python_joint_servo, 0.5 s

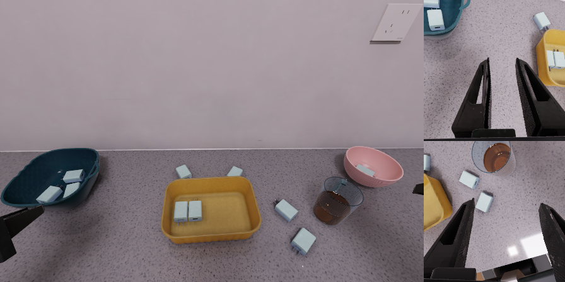R joints 12 67 -58 34 -9 40, 263 -302 256, 63 -3 -78, -41 -86 -30, 61. L joints -9 58 -27 -7 5 -16, 269 304 227, 85 -7 -52, 7 -97 23, 27. Camera 120 31 489, 77 -1 -64, -1 -100 0
right.servo_j([0.207, 1.173, -1.010, 0.591, -0.158, 0.703])
right.gripper.move(0.061)
left.servo_j([-0.160, 1.017, -0.474, -0.123, 0.083, -0.284])
left.gripper.move(0.027)

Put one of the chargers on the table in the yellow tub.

right.servo_j([0.399, 1.550, -1.282, 0.705, -0.362, 0.969])
right.gripper.move(0.060)
left.servo_j([-0.400, 1.269, -0.592, -0.149, 0.244, -0.371])
left.gripper.move(0.026)
